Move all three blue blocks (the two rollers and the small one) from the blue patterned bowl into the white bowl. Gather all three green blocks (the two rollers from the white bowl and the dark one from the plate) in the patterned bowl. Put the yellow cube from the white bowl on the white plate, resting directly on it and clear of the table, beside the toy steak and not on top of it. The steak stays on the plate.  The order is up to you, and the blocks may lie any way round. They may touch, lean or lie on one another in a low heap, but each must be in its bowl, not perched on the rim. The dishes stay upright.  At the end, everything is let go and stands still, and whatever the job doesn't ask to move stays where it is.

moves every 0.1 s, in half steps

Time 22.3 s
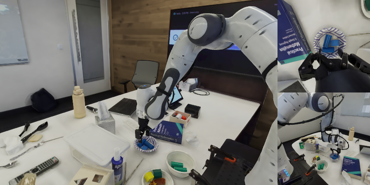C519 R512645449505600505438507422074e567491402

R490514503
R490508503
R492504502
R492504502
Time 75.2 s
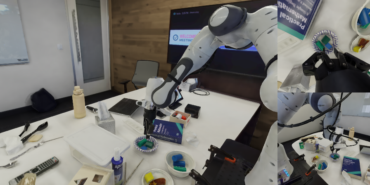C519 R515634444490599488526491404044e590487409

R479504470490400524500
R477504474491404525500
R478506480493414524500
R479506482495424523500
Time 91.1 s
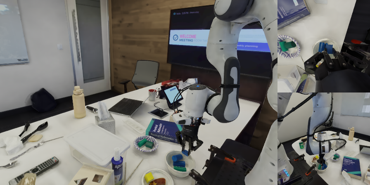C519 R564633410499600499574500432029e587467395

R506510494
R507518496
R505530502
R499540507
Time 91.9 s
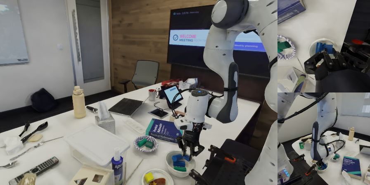C519 R566639408499600498574500432029e589473400

R497536515
R497528515
R496520514503500496514
R496514514503500496506
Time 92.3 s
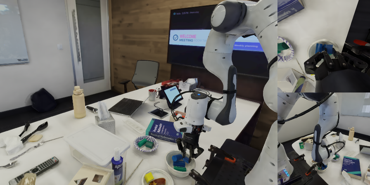C519 R566642408499600498573499432032e590477404

R496510514504500495506
R496508514
R497508511
R496508509
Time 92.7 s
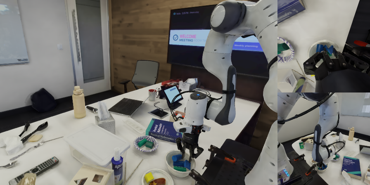C519 R565643409500600499574500432035e590477404

R496506505
R497504502
hold
hold
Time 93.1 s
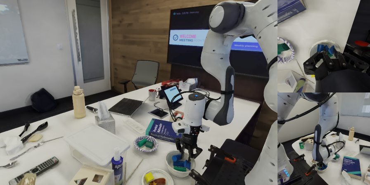C519 R565643409501600500574499432035e589478404

hold
hold
R507482492498500501500
R512466484496500500500
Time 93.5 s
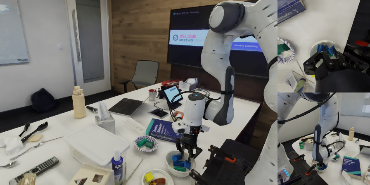C519 R565643409501600499573499431035e588477403

R507440480496512500500
R504436482496512500500
R494416485497522502500
R496424484499516503500
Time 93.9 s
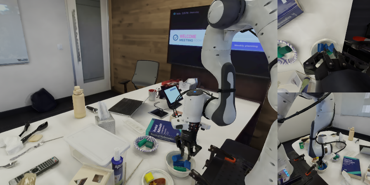C519 R563638409501600497565497424035e585472398

R500418479497538502500
R503416476493562499500
R496432472490580499500
R494448469489588497500
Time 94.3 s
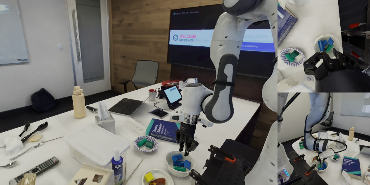C519 R560630407499600493536494407035e593465394

R492466470490590494500
R488476470489590492500
R489492476492576493500
R492502482493562492500
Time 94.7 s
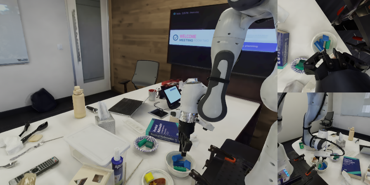C519 R557629403497599488494488401035e594463392

R500518488497540495500
R501532490498524497500
R500540496499512498500
R497544502501506502500
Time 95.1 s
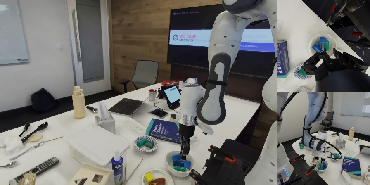C519 R558632401498599486480486403035e591465393

R495538507
R496530509
R496518509
R496508509
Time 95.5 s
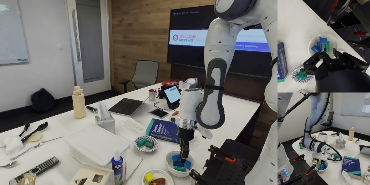C519 R558636401498599486480486403035e587469396

R496502509
R496500509
R497500506
hold
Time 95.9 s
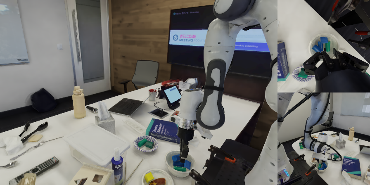C519 R557637402497599487479487403035e587469396

hold
hold
hold
hold
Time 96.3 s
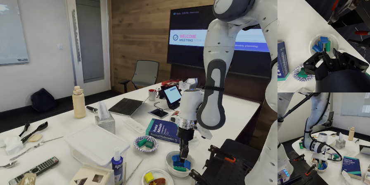C519 R557637402497599487480487403035e586469396

hold
hold
R500504500
R500510500500496500500
R499522498
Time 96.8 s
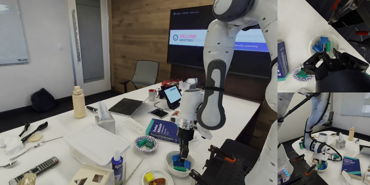C519 R557637402497599487480487403035e586470397

R498532497500492500500
R497542495500494500500
R496548493
R497550495
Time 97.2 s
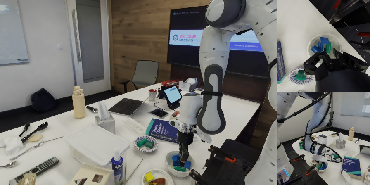C519 R557642401497599487483487402035e581475399

R497552495
R496550497
R496548497
R497542499
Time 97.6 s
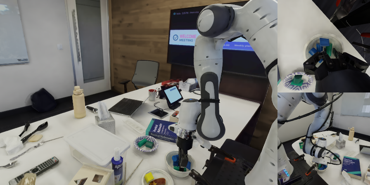C519 R557648400497599487484487402035e576481401

R496536500
R497526502
R497518502
R497510504
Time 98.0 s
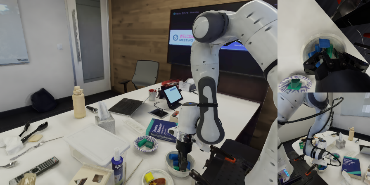C519 R557653400497599487484486402035e573485402

R500506504
R499504503
hold
hold
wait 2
